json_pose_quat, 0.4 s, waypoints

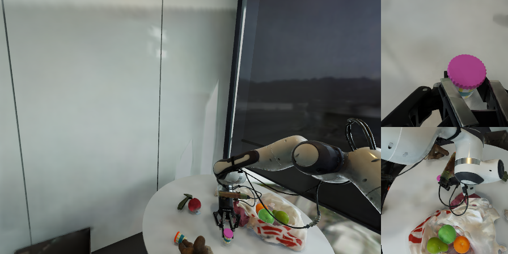R 534 126 46, -65 26 -72, 34 94 3, 39. Camera 2 529 639, 94 -32 -14, -32 -95 7
{"arm": {"position": [0.534, 0.126, 0.046], "rotation": [0.369, -0.152, -0.914, -0.080], "gripper": 0.039}}

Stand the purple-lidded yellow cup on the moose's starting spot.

{"arm": {"position": [0.540, 0.124, 0.033], "rotation": [0.373, -0.161, -0.911, -0.070], "gripper": 0.000}}
